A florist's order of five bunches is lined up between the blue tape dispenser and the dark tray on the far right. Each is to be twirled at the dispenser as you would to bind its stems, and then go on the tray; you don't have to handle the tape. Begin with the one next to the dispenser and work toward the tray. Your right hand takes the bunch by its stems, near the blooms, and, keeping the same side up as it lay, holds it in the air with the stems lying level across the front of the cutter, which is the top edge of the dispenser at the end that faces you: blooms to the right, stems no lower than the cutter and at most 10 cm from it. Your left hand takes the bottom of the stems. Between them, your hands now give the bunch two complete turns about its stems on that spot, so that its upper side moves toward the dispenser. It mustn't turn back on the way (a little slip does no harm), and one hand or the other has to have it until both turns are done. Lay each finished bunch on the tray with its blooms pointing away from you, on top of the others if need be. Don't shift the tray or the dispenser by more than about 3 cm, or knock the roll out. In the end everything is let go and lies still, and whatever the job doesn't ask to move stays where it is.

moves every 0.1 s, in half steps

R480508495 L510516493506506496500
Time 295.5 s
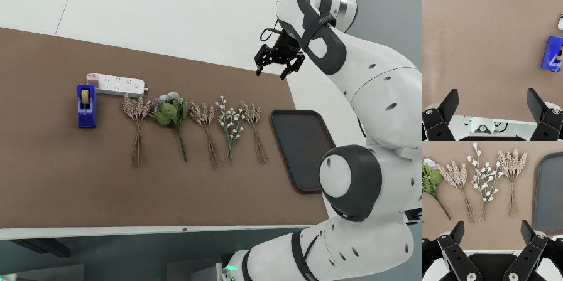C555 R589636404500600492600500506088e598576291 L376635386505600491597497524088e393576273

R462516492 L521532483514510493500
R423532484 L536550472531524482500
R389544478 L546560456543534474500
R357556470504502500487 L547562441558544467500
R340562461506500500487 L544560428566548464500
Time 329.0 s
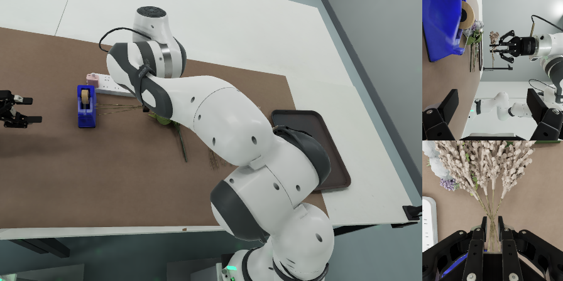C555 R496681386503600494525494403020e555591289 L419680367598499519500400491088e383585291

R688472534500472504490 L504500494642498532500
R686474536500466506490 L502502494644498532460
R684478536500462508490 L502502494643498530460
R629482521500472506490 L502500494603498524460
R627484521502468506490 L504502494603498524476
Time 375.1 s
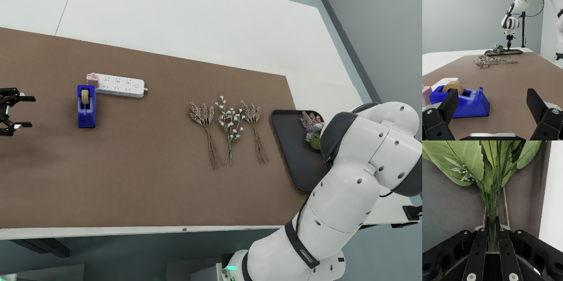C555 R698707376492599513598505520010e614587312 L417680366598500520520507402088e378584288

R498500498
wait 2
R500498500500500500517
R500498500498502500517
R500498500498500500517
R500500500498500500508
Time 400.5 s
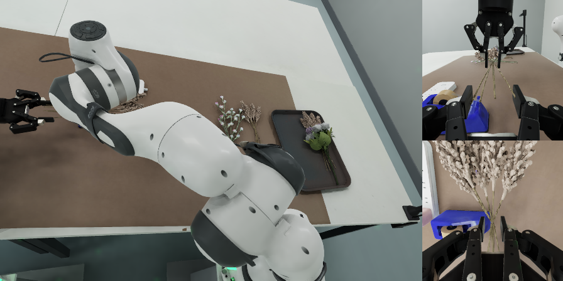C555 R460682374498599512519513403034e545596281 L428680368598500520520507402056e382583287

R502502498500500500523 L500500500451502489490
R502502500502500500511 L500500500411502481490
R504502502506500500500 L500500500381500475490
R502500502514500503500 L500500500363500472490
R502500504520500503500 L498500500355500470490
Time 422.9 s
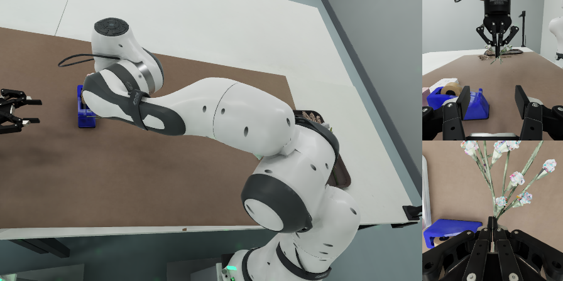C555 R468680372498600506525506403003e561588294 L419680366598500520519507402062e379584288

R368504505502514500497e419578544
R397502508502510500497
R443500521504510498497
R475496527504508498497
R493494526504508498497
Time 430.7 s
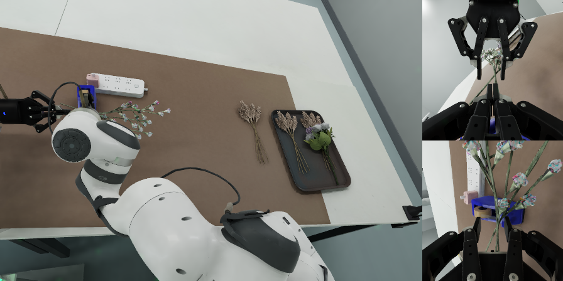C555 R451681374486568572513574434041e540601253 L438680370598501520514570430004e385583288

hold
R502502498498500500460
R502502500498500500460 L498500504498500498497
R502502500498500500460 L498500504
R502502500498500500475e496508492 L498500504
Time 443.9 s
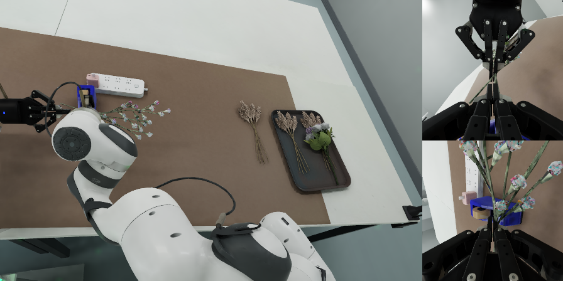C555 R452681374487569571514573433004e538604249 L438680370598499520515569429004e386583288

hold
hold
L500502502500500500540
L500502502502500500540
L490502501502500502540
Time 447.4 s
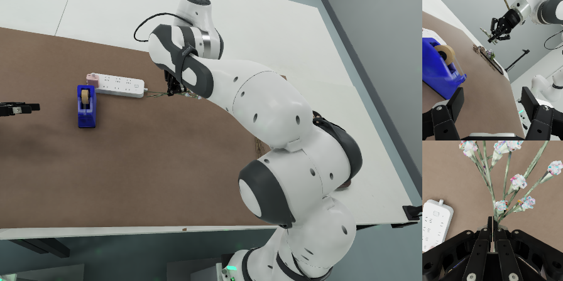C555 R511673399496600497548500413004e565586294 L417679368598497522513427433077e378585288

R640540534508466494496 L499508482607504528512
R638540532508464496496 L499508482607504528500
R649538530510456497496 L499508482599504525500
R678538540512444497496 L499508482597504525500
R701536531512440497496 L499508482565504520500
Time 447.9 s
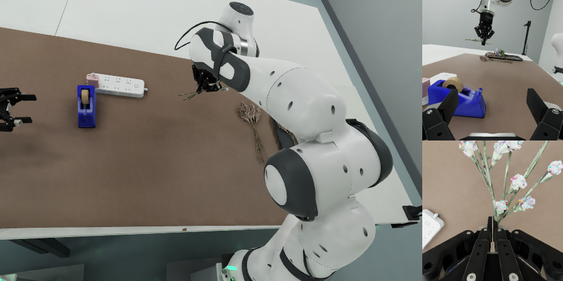C555 R542673410492600504577509437004e577581294 L417679368598497522522494403088e377585288

R709534521510438499496 L501508482537504514500
R706532501510440501496 L501508482518506509500
R701532487510440501496 L501508482510506509500
R696534467510442501496 L499508482508506506500
R693534452510442501496 L499508482508506506500
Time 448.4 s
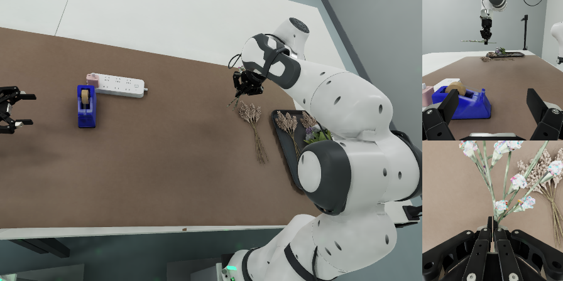C555 R580673414485599507596516476004e592577293 L417680367598498521521505402088e377585288

R686534434508446500496 L499506486506504506500
R683532420508448500496 L498504492
R674530403506456500496 L500500496
R666530391506460500496
R657530380504468502496
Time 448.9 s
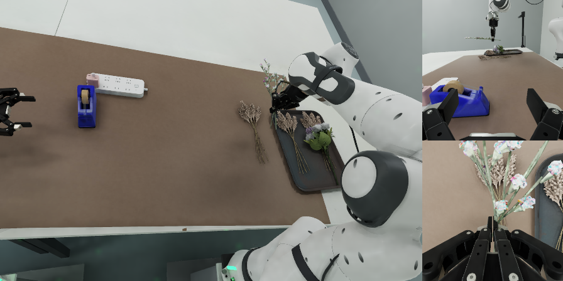C555 R615674401482598508598518510004e608574283 L417681366598499519519507402088e377585288

R649528374502472502496e587498405
R643530370500482502496e575502402
R644532366498490500496
R635556369
R625580375
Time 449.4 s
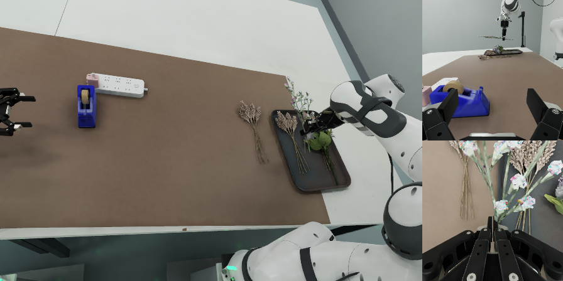C555 R645676381479597509596519522004e622574268 L417681366598500519519507402088e377585288

R592624399494502500496
R566658426494504498496
R533658454492504496496e463494590
R513646475490504493496e433492625
R513618487487506489496
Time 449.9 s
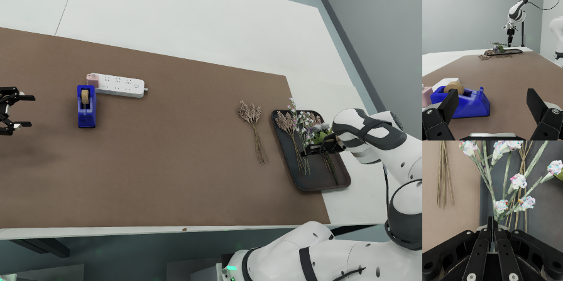C555 R653695370472595512594524524004e623575269 L416680366598500519519508402088e377584287

R523598489485506485496
R531570488485506483496
R537550484487506481496
R537532484489508483496
R531520488493508488496
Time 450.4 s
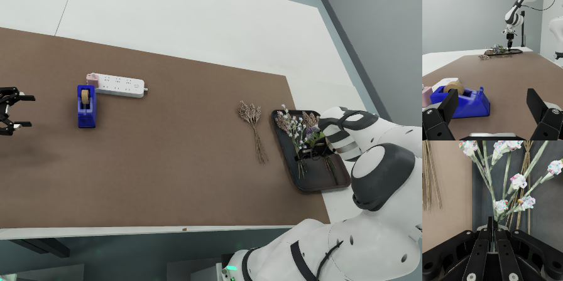C555 R653704370476597508594522524004e613574283 L416680366598500519519508402088e377584287

R527514487494508492496
R525514487494508492496
R521514489494508492496
R512512493494506494496
R504512494494504496496
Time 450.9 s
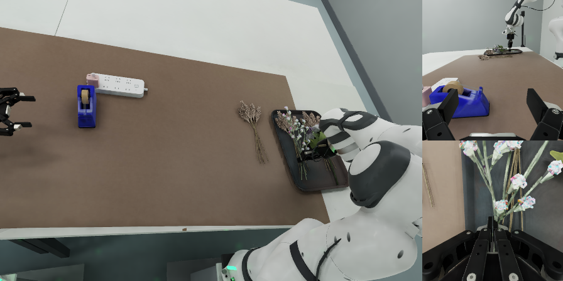C555 R656705369478597508596520522004e612575284 L417680366598500519519508402088e377584287

R500508496496504496496
R500504498
Re502500498
hold
hold
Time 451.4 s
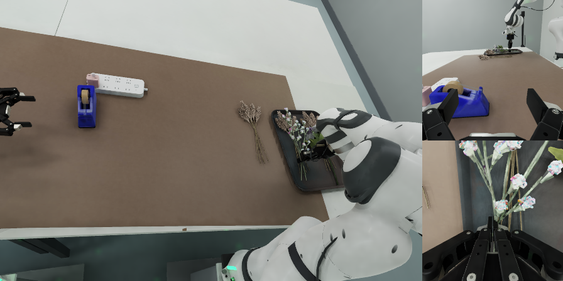C555 R656706369481598507596518520004e610575286 L417680366598500519519507402088e377584287

R496500498
R496500500
hold
hold
hold
R498498502500500502517e496500504
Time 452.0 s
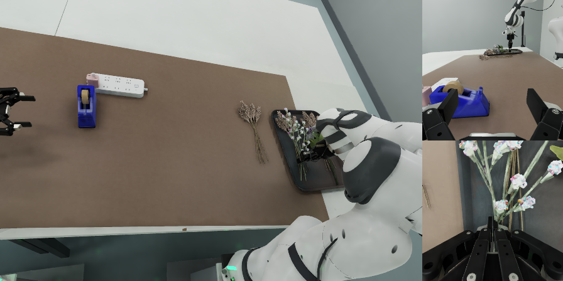C555 R656706369480598506596518520004e610575286 L417680366598500519519507402088e377584287

R498498500500500502517e496500504
R498498500500500502517
R498498502500498502507
R496478500
R498474500e572498436
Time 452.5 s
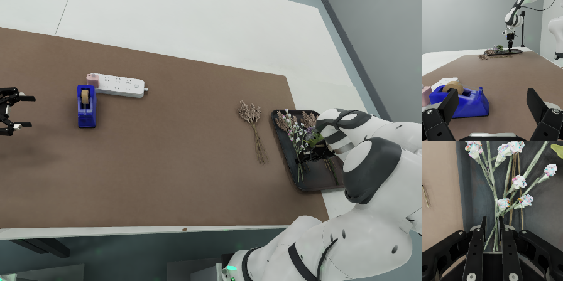C555 R656706368481598506596518520021e610575286 L417680366598500519519507402088e377584287

R498452504e589500407
R489406513508502508500
R485364517510502509500
R458340536510504505500
R435332553508506500500
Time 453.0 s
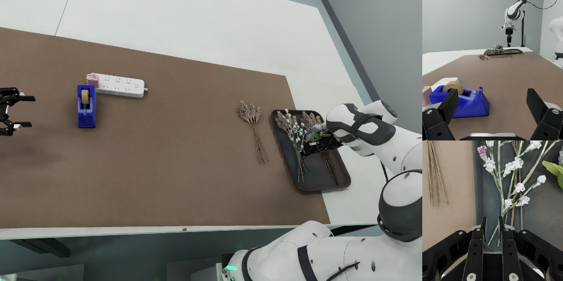C555 R653690372481598504596518520021e621574271 L417680366598500519519507402088e377584287

R398372571501508490514
R375416583495510482514
R365466591487512473520
R363498597484512469509
R372536599482512469506
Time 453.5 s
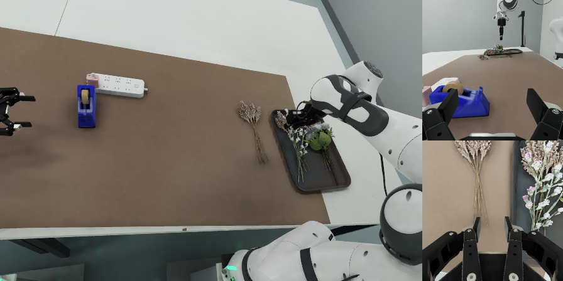C555 R626674388488599506598511514041e617574271 L417680366598500519519507402088e377584287

R382562604484512469500
R415602585487510475500
R446632569491508481500
R482630543495506486500
R505614524497502490500
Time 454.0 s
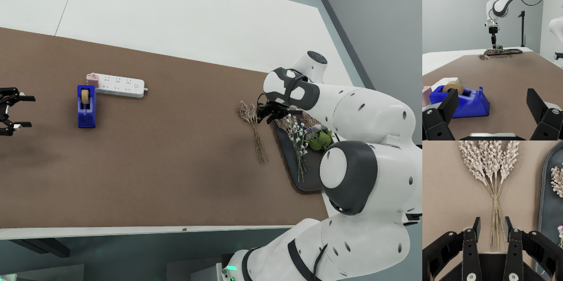C555 R610692400499600500600501508042e599576291 L417680366598500519519507402088e377584287

R511570515498500494500
R510536509
R506514504
R506506504
R506504504
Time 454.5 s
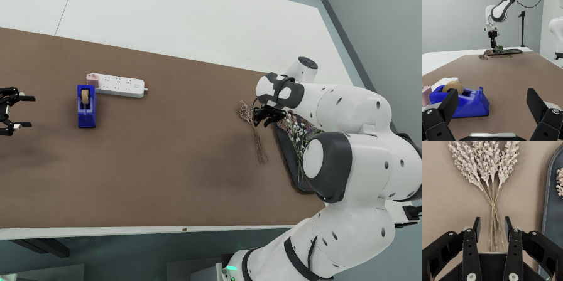C555 R611698401501600499600499508042e594578296 L417680366598500519519507402088e377584287

R504506504
R502506502
R500506502
R498506502
R500506500
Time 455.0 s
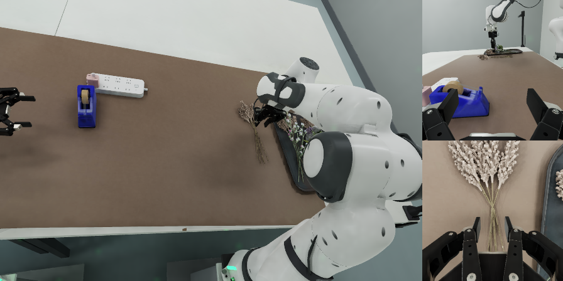C555 R611698402500600500600500509042e594578297 L417680366598500519519507402088e377584287

R502504500
R502504500
hold
hold
hold
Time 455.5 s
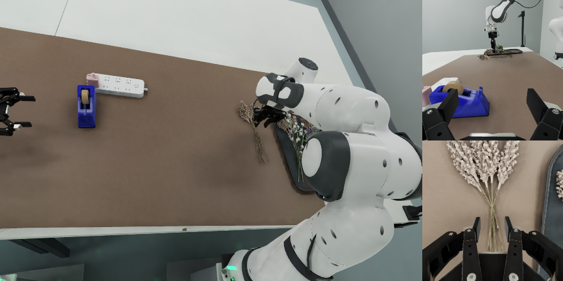C555 R611698402500600499600500509042e594578297 L417680366598500519519507402088e377584287

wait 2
R500514500
R500532500
R502552500
R502568498
R502564496
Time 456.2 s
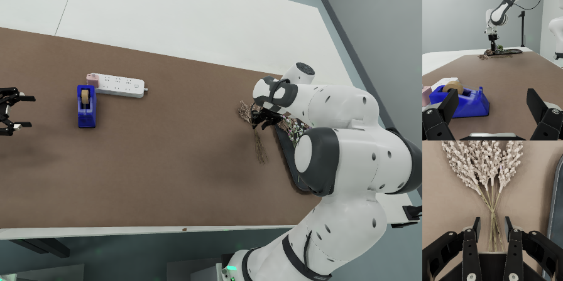C555 R611705402500600500600500508042e592580300 L417680366598500519519507402088e377584287

R502554496
R502536498
R500522498
R500510498
hold
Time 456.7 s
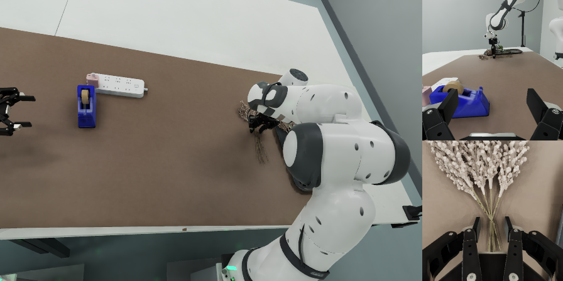C555 R612711402501600499600499508042e588582304 L417680366598500519519507402088e377584287

R500500500
hold
hold
hold
hold
hold
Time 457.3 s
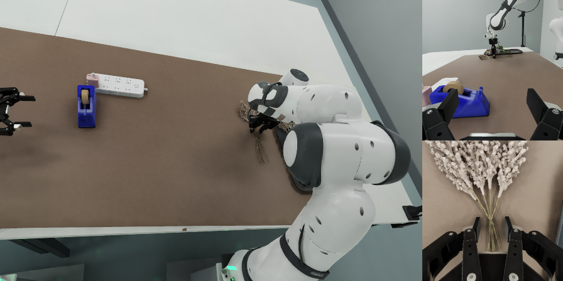C555 R612711402501600499600500508042e589582304 L417680366598500519519507402088e377584287

R498500500500500500460
R500500498500500500460
R500500498500500500460
R502502496498500498474
R502502496498500498481
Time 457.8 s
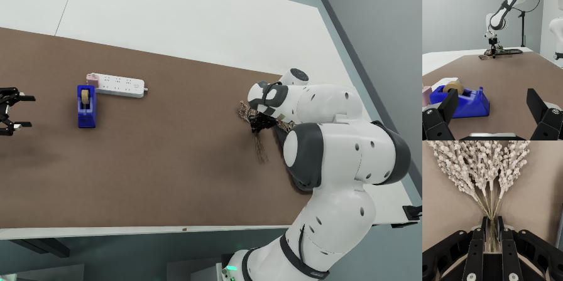C555 R611711402500600500600500509020e589582304 L417680366598500519519507402088e377584287

R502502496498502498481
R502484496498502498481
R502464496
R502422496
R500378496
R470334490500506502490
R445306483500510504490
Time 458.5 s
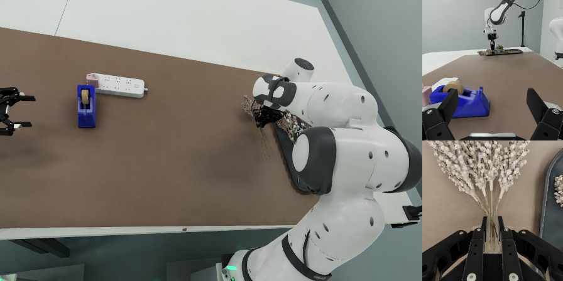C555 R612698404503600499600497509020e592579299 L417680366598500519519507402088e377584287

R394334468502520506490
R354374458502530506490
R328428451502542504490
R315466448500552502490
R315490446500560502490
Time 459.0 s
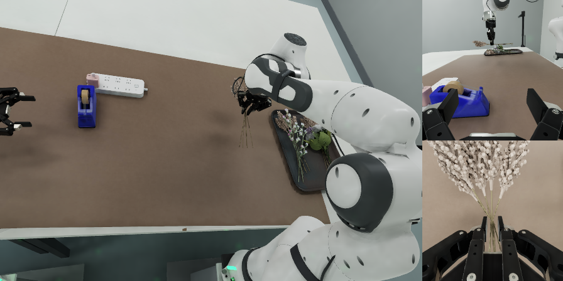C555 R583680399499600500599501486020e599574287 L417680366598500519519507402088e377584287

R319496446500568500490
R324494450502574500490
R326490456504578502490
R326488460504582502490
R324492464504584502490
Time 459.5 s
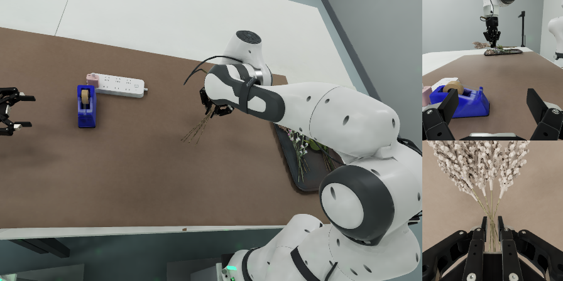C555 R547681389498600501582502443020e593575285 L417680366598500519519507402088e377584287

R319494470504584502490
R315496476504582502490
R311498480504578502490
R309498482504576502490
R309498484504568502490
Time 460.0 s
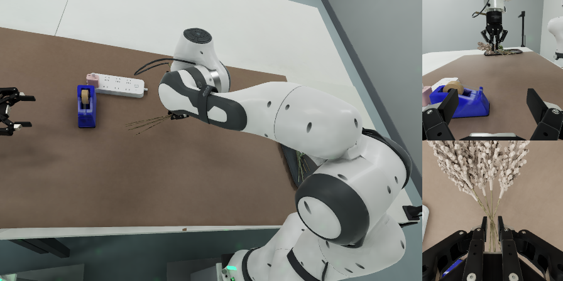C555 R512681381497600504545505411020e581577287 L417680366598500519519507402088e377584287

R307496483502562502490e400542533
R307496483502552500490e398550534
R307494481500544500490
R321494484498530498490
R328492487498520498490
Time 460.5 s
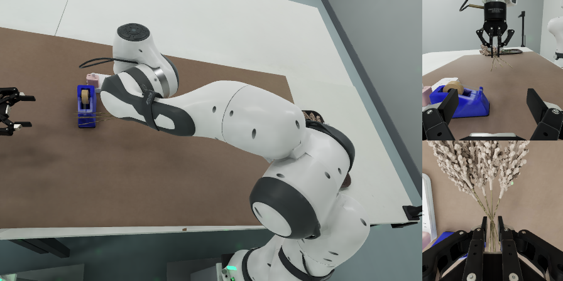C555 R480682376497600507521507403020e566584291 L417680366598500519519507402088e377584287

R358490490498512498490
R384490492500508496490
R426488496500508496490
R458484500500508498490
R480482499500506498490
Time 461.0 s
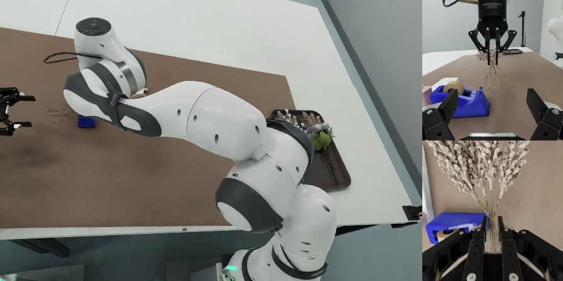C555 R460683374497600506519507402020e553594294 L417680366598500519519507402088e377584287

R492480498500506498490
R496480496498506498490
R496482496498506498490
R496486498
R496492500
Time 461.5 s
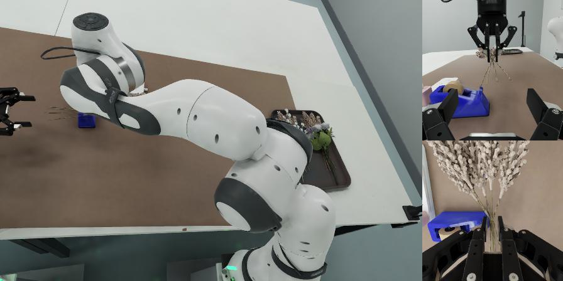C555 R460681374498600506517506402020e553594295 L417680366598500519519507402088e377584287

hold
hold
R500504500
hold
hold
